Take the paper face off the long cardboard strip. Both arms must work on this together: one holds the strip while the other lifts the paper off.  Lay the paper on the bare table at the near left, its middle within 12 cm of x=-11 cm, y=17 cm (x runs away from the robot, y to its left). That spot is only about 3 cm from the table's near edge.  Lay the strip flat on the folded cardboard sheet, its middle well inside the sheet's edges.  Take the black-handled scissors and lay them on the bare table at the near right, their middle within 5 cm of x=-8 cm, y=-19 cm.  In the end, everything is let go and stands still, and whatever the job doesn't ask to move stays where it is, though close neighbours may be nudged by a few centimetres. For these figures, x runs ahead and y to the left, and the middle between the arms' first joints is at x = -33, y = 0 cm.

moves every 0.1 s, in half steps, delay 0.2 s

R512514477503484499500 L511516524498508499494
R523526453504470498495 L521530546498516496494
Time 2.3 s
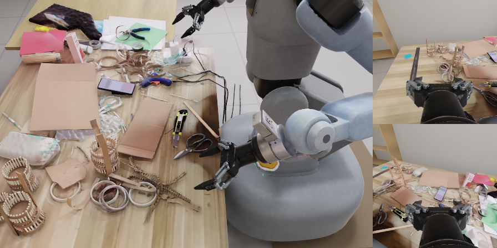C544 R487679563424559474466497594103e635640568 L504683393420560510514502599104e648642422

R532538445503464495491 L529542559499518494490e531442470
R532538445505464496492e492458566 L530542557499518494493e530438460
R531540446505464496490e484462566 L535548560500520493490
R532540445503462495493 L530544557499518494493
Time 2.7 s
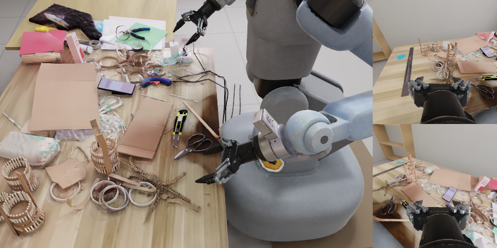C544 R492683554431560460447495584098e634635575 L508688402422561517524504597095e651636420

R531540446503464495491 L530542557499518494489
R531538446505464496494 L531540560499520494492e508466465
R530534445505464496491 L531542560499520494490e506468461
R528534444505464496493 L532544558499518494493
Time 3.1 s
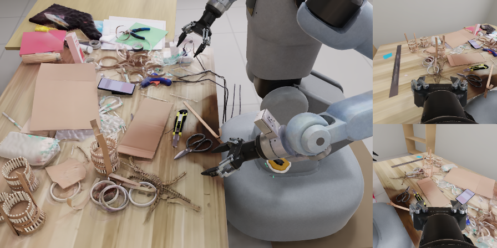C544 R498691542445563445426494567087e629630587 L514696413427563526537504593084e654629416

R528534444504462498491 L530542557500518496490
R528534444504462498494 L529542556499518494493
R530536445504464498491 L530542557499518494490
R529534443504464498493 L529540559500518496493
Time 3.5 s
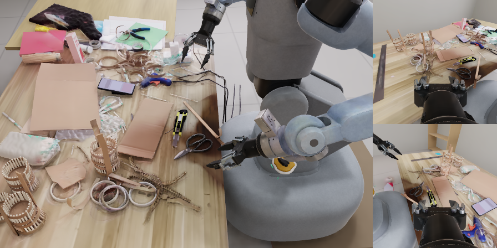C544 R504698531463566435411494545078e620630597 L519704425433566534549504587073e655625410

R528534444505462496491 L530540557499518494489
R527532446504462498494 L528540558499520494492
R527532446504462498491 L525538558499520497490
R528534444504464498493 L528540558498518496493
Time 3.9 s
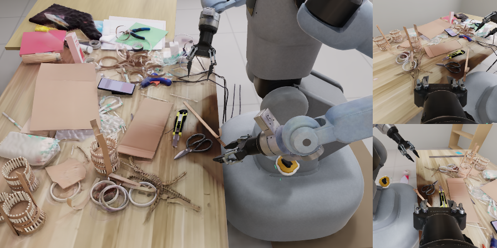C544 R511705519482569430402495519068e606632605 L525712436441569542560503580061e654625406

R525532445506464499491 L529540559499518494490
R527532446504462498493 L526538559500518496493
R525532445504462498491 L526540556499520494489
R522534446504464498493 L528538558498520496492
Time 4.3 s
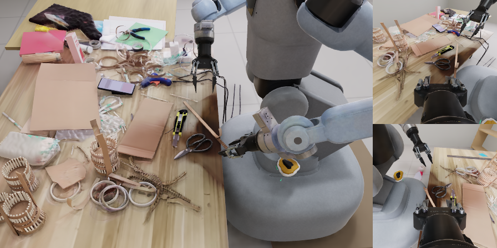C544 R518711508503571430400496492058e590639608 L531719448449571548571503571050e651627403

R522528446504466498491 L525534554499518497490
R516524456503472499494 L522530547500514496493
R512520465503478499500 L517526537499512497500
R507512481501488498500e462506497 L509514520500506500500
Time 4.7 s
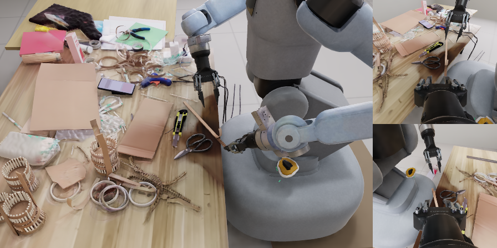C544 R523718498521573436405498467048e576648604 L536726458457573553579502561039e648631400

R505508484500490500494e460498503 L509512515500506500494
R507512488503488499494 L508514517498506499494
R508512484503488499500 L508514517499506497495
R505508484500492500500 L508510514
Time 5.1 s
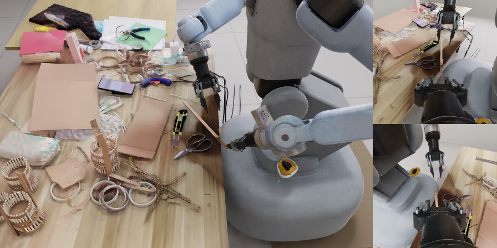C544 R525720493528574439409499458044e569651602 L538730463461574555582501557033e646633399

R503506488500494500500e470496502 L505510510498504499500
R504506490501494498500e465492506 L505508510
R502508494503492499500 L504506509500504500500
R503508492502494501500 L505508510
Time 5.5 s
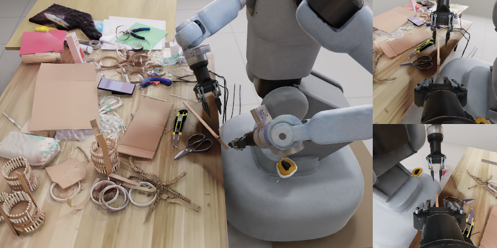C544 R527722490532574441412500452041e564653600 L540731466463574556584501554030e645635399

R504506490500494500500 L504508509500504500500
R503504495e478492505 L503506507
Re480490509
R498502503
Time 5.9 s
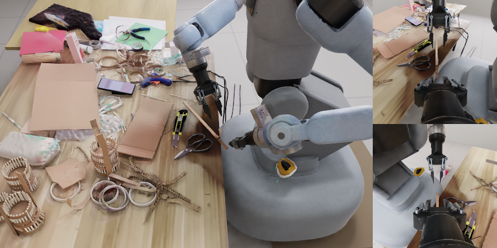C544 R528723489535574443414500449041e560653599 L540732467465574557585501553030e644636399

hold
hold
R505516489500500500494 L490526512500500500493
R509528478500500500494 L481546523500500500493
R514530474500500500495 L478548527501500498495
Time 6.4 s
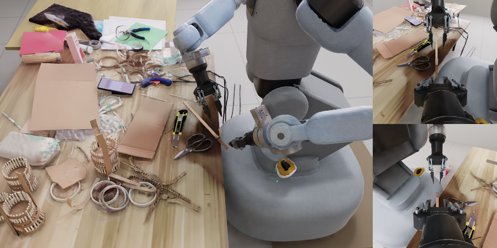C544 R528724488535575443414500448040e558653600 L540734468465574557585501552029e643637399

R510520485 L485530516
R511520486e492504495 L490522512
R511522483e490504494 L493520512
R511520483 L493520512
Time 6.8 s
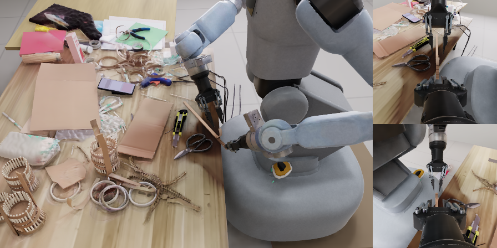C544 R529729485534575443414500448035e558655597 L537741472465574557586500552024e639644402

R505514489 L493514507
R504512490 L495508504
R504512490 L496504502
R504510490
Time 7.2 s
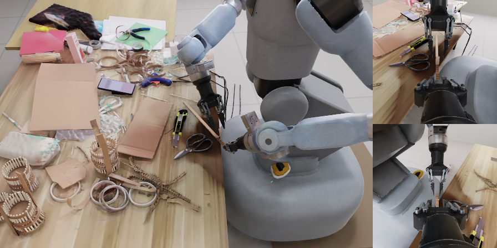C544 R531732482535575443414500448035e558656596 L536744474466575557586500552024e638647404

R504510493
R505510492 L497502501
R505510492
R506506494
